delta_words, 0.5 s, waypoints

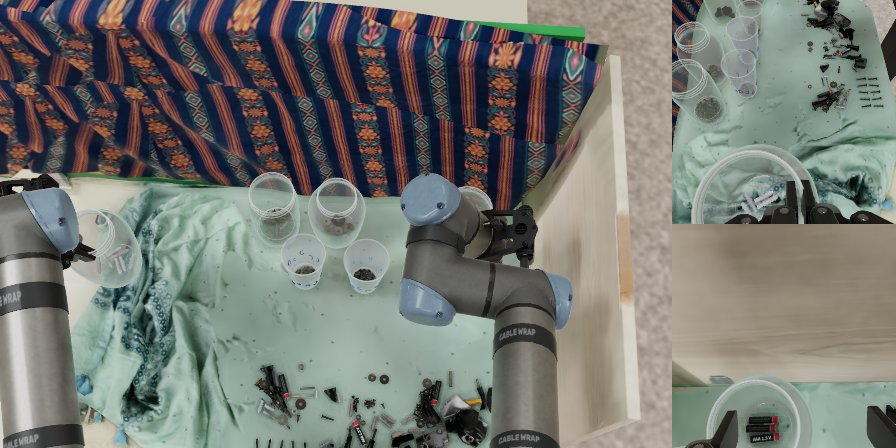R 284 1254 430, 52 85 -5, -8 0 -100, 87. L -359 1095 405, 52 85 -4, -8 0 -100, 7. Camera 1459, 0 92 38, 100 0 0

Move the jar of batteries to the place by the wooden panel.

R right 12 up 182 away 22 ccw 6 tipright 2 open 1 L tipaway 0 close 7
